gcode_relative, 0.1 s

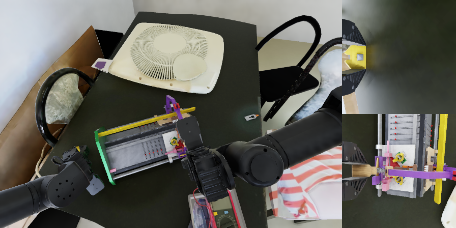R 376 -26 145, 46 -1 -89, 18 -98 11, 23. L 512 420 19, 64 38 -67, -51 86 -1, 43. Camera 142 78 750, 57 -8 -82, -13 -99 0

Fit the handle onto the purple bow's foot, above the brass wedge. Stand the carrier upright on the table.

T1 G91 G1 X1.5 Y-0.2 Z0.2 A0.0 B0.0 C0.0 S0.0
T2 G91 G1 X0.0 Y0.0 Z0.0 A0.0 B0.0 C0.0 S0.0
